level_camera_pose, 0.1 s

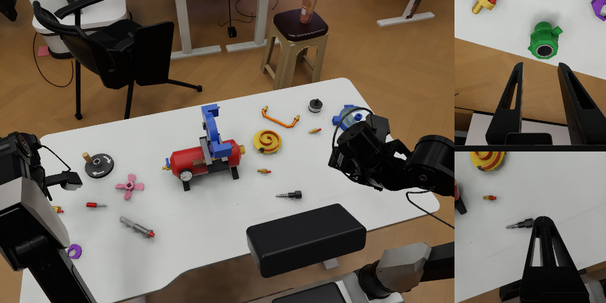R 270 583 380, -6 75 65, 96 22 -17, 0. L -463 704 291, -20 97 -12, 58 2 -81, 30. Camera 805, 0 82 57, 100 0 0
R567646345494575565596522483000 L384676323480597488558502419030

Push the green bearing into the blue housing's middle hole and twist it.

R567646345494575565596523483000 L383677320479597485558500419031
